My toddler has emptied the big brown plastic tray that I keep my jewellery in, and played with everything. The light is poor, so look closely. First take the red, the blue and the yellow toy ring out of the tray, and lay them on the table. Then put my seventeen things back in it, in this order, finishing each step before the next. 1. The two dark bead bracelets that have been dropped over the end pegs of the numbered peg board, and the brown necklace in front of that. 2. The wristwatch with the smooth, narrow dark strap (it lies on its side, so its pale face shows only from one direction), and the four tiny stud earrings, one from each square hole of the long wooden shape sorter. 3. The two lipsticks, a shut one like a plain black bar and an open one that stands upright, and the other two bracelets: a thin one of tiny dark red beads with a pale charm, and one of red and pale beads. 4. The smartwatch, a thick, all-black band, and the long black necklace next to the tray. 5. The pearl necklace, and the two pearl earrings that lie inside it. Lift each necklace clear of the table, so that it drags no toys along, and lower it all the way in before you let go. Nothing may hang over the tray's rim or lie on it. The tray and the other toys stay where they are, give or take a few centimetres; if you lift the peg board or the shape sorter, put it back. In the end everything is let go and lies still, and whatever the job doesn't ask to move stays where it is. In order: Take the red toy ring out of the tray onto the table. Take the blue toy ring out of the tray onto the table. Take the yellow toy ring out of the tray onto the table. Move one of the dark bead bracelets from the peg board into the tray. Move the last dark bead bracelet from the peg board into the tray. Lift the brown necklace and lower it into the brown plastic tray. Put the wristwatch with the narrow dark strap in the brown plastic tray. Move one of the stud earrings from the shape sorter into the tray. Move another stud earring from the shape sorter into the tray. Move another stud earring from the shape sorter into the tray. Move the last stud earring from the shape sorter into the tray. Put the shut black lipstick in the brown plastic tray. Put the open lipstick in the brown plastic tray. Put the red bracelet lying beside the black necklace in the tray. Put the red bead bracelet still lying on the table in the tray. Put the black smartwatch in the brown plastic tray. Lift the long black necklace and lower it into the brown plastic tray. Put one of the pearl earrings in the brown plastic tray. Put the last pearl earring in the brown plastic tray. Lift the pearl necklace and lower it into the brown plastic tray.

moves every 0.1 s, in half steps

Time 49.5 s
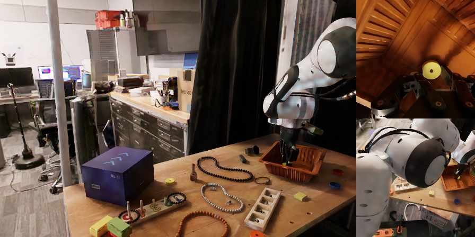C515 R613617481500600500495500400035e602499375

R500500500500500500465
R500500500500500500465
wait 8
R500476500
R500450500
R504414496
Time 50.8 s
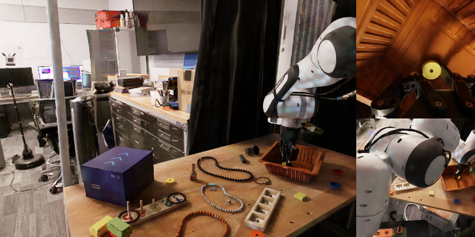C515 R613616482500600500495500400035e602498374

R508382492
R526378473
R545388456
R564420437
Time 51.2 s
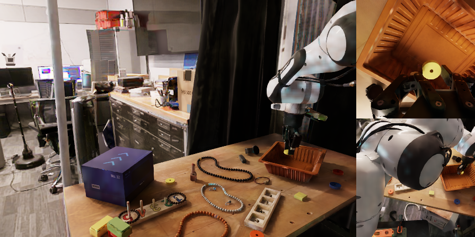C515 R616601482499600502495502400035e604492369

R574450422494500496490
R579474410494500496490
R579484408
R577486410
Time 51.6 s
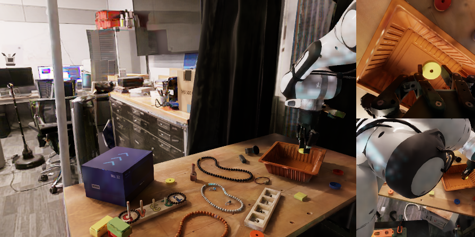C515 R627598472499600500494500400035e607487363

R577486414
R575486414
R575486416
R573498418
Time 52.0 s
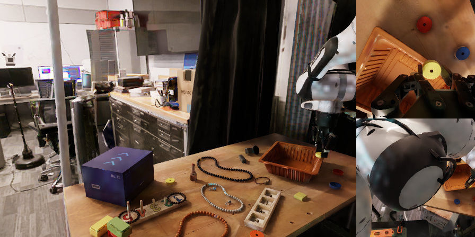C515 R639598462499600500494500400035e610482358

R570510422
R556534435
R541550448
R524542465
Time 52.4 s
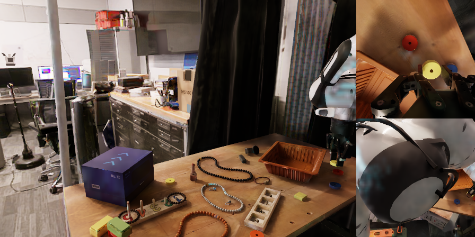C515 R647604454500600500494500400035e613481356

R511542479
R504538492
R502538498
R502536500
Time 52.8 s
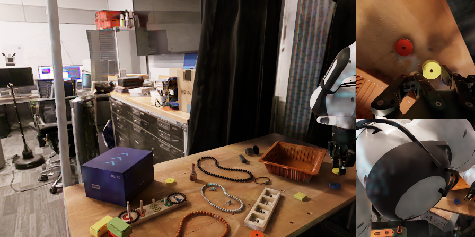C515 R648611452500600499495499400035e613482358

R502524502
R504518502
R504514502
R504514502
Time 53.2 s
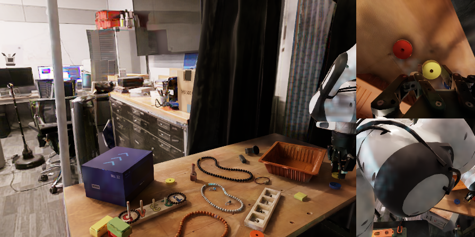C515 R648615452501600499495499400035e613484360

R502514502
R502514502
R502514502
R502510502
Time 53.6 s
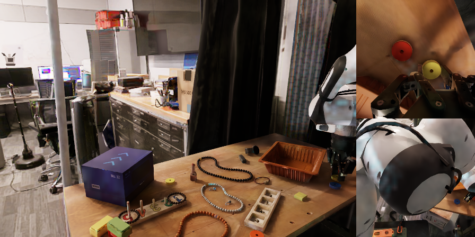C515 R648617452501600499495499400035e613484361

R502504502
R502500502502500502519
R502496502502500502519
R502496502500500502519
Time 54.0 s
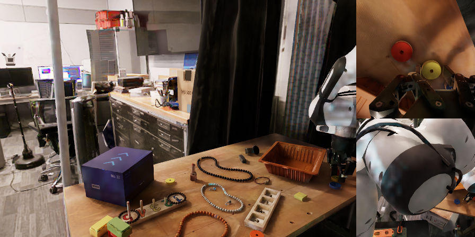C515 R648618452500600500495500400046e613485361

R502496502500500500513
R500496502
R500496502
R500496502
R500496502
R500496502
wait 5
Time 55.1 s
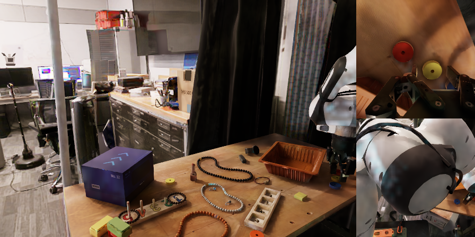C515 R648617452500600500495500400054e613484361

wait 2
R500474498
R500448498
R494412496
R492386492
R473388486498508498470
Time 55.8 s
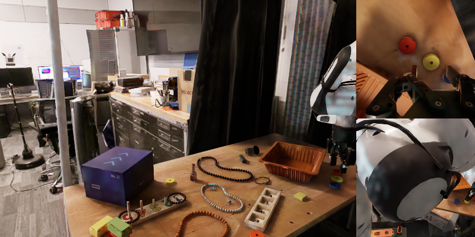C515 R648606453499600501496501400053e613481356

R453402479498514498470
R429436474498520498473
R416468467498524498482
R408492463496526498492
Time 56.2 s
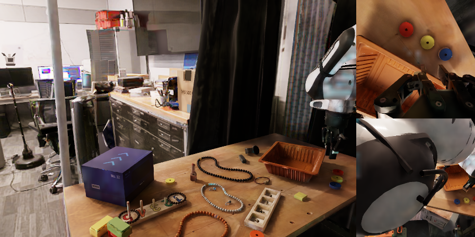C515 R637595453499600501488501401024e611476349

R406502459496528498500
R408504461498528496500
R408502463500528496500
R408502467500526496500
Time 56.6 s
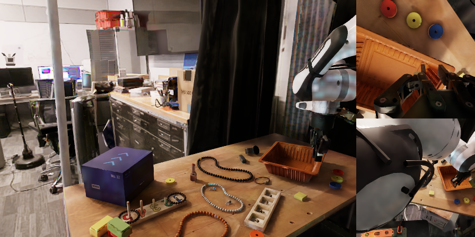C515 R623596448499600499475498403024e608474345

R408502469502526496500
R409502471502526496500
R411502471504526496500
R411502471504528496500
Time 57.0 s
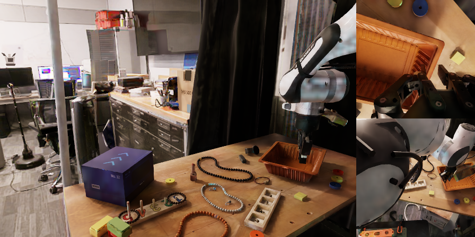C515 R608596445499600498464498407024e606473341

R411502473504528496500
R411502473504528498500
R411502473504526498500
R411502473502526496500
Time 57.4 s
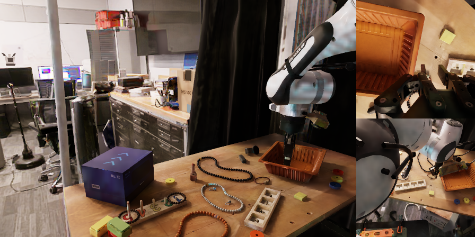C515 R593595442499600498452498412024e603472339

R411502475502526496500
R411502475504528496500
R411502475504528496500
R413504475504528496500
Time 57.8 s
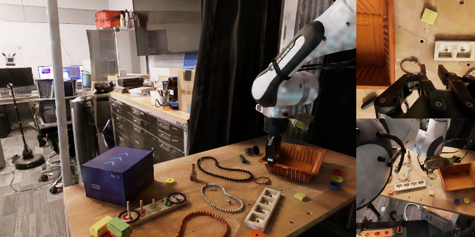C515 R578595439499600498442498419024e601472338

R413504475504526498500
R413504477504526498500
R413504479502526498500
R413504479502528496500
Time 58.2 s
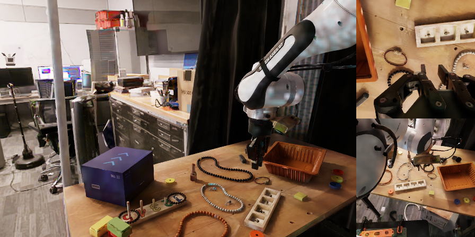C515 R564595435499600498432498426024e598472337

R411504483502528496500
R411504487504528496500
R408506491504526496500
R408510493502526496500
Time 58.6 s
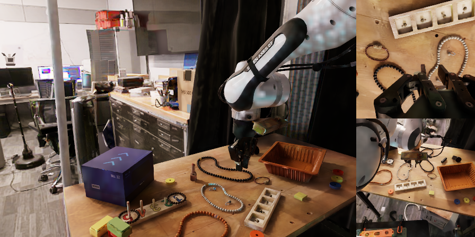C515 R550594431498600499424498435024e595472336

R408512495502526496500
R408514497502528496500
R408514497500528496500
R406514495500528496500
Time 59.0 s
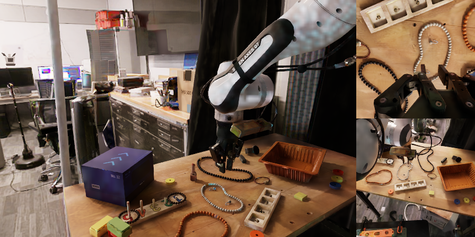C515 R536594428498600500416498445024e591473337

R406514495500526494500
R406514493500526494500
R406514493500526494500
R408514493498528494500
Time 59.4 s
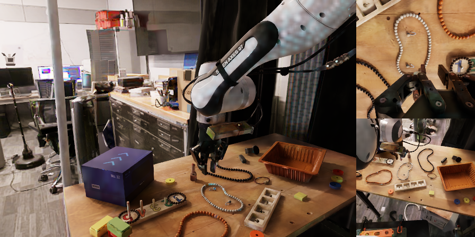C515 R521594426497600500410498456024e586475339

R416516493498526494500
R436516498498522494500
R450524501500518494500
R462530504500514494500
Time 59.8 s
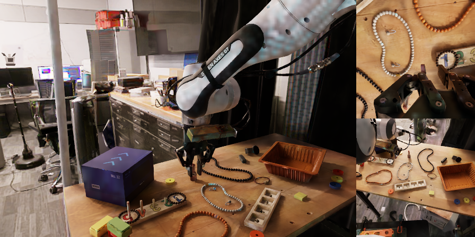C515 R511595424497600500407498464024e581477341

R468532502500512494500
R472530502500510494500
R474528503500510494500
R478524505500508494500
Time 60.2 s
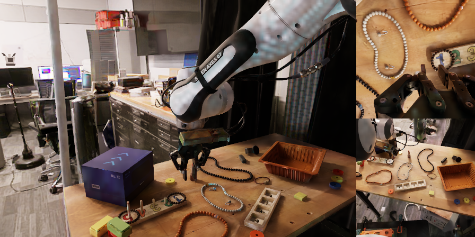C515 R507597423498600499405498468024e579479342

R484526505500506494500
R490528505500504496500
R492532506500504496500
R494528506
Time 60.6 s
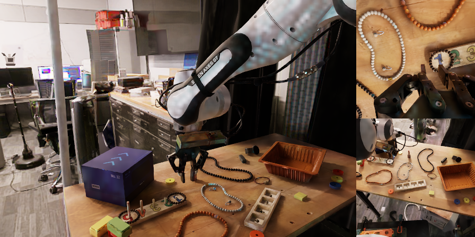C515 R505599423499600499405498469024e577480343

R494524506
R494518506
R494516506
R494514506
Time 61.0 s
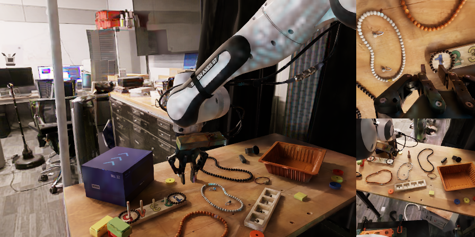C515 R505600423499600499405499469024e577481344

R494514506
R494512506
R496510506
R498506504
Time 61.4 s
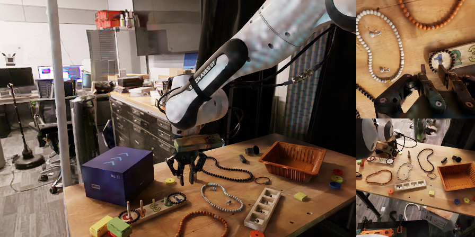C515 R504602423499600499404499471024e576482344

hold
R502498502
R504496502
R504496500
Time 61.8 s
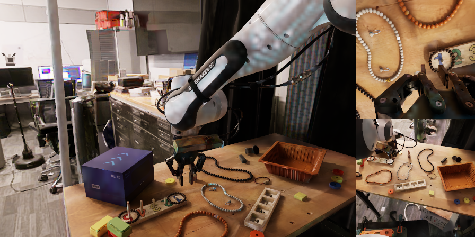C515 R504602424500600500404500471024e575482344

R504498500
R504498498
R502498496
R502498496
R502498496
R502498496
R502498498
R502498498
R502498498
R502498498
R502498496
R502498496
R502498496
R494514498
R488528497
R488540497
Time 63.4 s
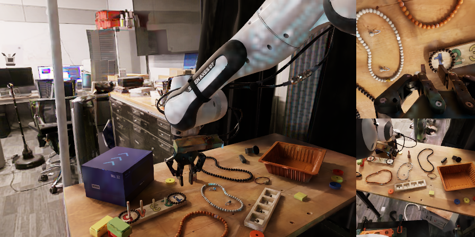C515 R504603424500600500404500470024e575482344

R488548499
R490544503
R492540506
R492536508
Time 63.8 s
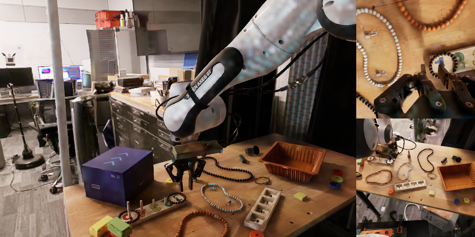C515 R504607423501600499405500470024e573484346

R492528508
R492528506
R492528506
R492530506
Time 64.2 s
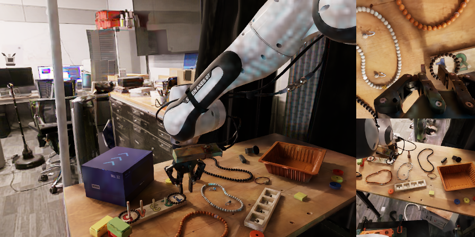C515 R504610423501600499405501470024e572485346

R492530506
R492528506
R492526506
R492522506
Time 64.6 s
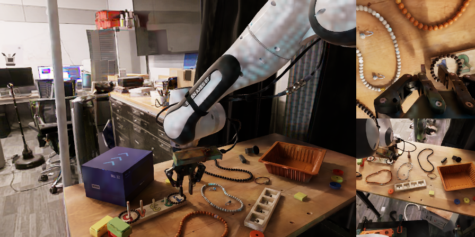C515 R504612423501600499405501470024e572485347

R492520504
R492518504
R492516504
R492514504
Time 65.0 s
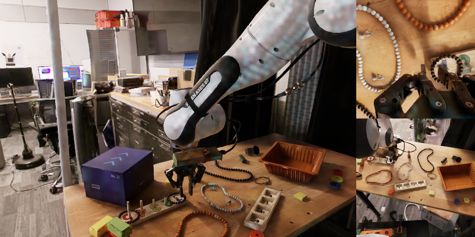C515 R504612423501600499405501470024e571486347

R492514504
R492514504502500502475
R494510502500500502475
R496506500500500500478
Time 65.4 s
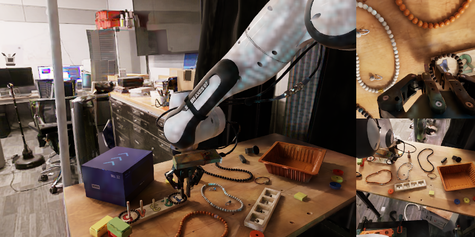C515 R503614424500600500405500470009e571487348

R496500500500502500488
R498498500500502500494
R498498500500502500494
R498498500500500500494
